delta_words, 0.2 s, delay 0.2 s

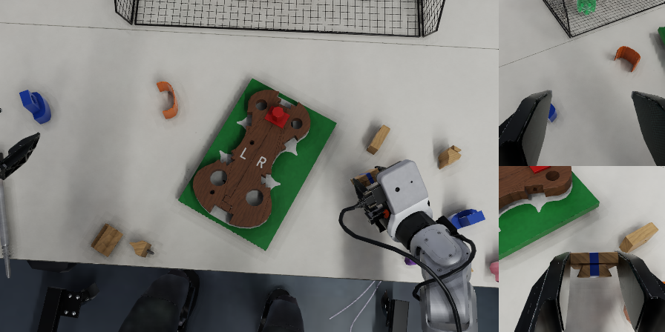R 172 742 156, -37 57 73, 88 -2 47, 33. L -304 651 205, 45 50 73, 85 1 -53, 59. Camera 823, 0 97 23, 100 0 0

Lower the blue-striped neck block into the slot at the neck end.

R right 17 up 15 away 63 tipaway 7 cw 18 tipleft 6 close 11 L right 0 tipaway 0 open 1
